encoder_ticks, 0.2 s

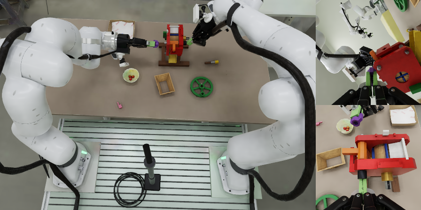R joints 8 -3 5 -124 47 118 -99, 492 -149 180, -7 64 -77, 100 3 -7, 0. L joints -30 15 17 -128 -102 88 -97, 473 24 183, -9 -99 7, 46 -10 -88, 7. Camera -204 -17 1076, 38 0 -92, 4 -100 1
2138,2010,2104,633,2585,3387,918,0,1707,2220,2243,590,892,3052,943,7

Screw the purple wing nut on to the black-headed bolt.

2138,2010,2104,633,2585,3387,918,0,1695,2194,2237,570,865,3111,894,0
